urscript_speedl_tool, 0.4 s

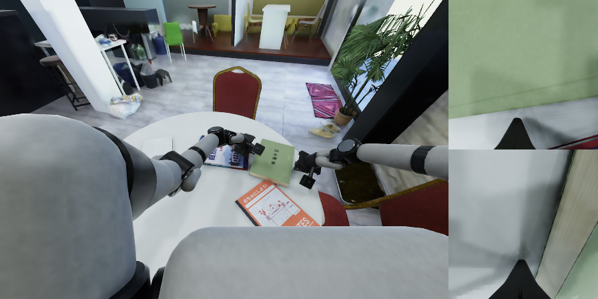R 322 577 437, -27 89 37, -88 -38 28, 0. L 136 573 526, 57 82 11, -55 48 -68, 0. Base. Camera 590, 0 72 69, 100 0 0

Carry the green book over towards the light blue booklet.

speedl(in_tool([0.000, 0.003, 0.003, -0.02, -0.02, 0.02]), a=5) # right
rq_move(255) # right
speedl(in_tool([0.003, -0.005, -0.003, 0.01, 0.01, 0.01]), a=5) # left
rq_move(255) # left
set_base([0.000, 0.000, 0.000])
